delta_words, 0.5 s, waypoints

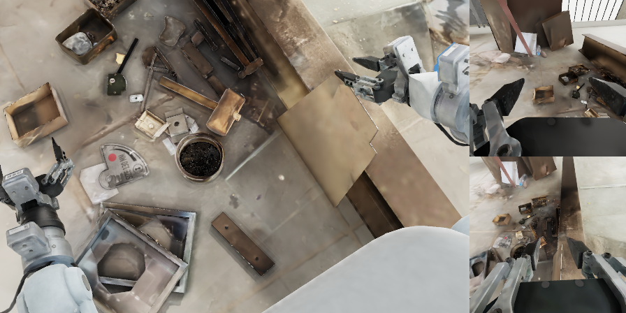R 207 793 409, -56 60 57, 77 11 63, 46. L -378 828 266, -38 28 88, 92 0 40, 101. Camera 1201, 0 96 29, 100 0 0

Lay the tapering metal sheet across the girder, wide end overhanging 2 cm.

R right 85 down 49 near 118 tipnear 16 cw 4 tipright 9 open 1
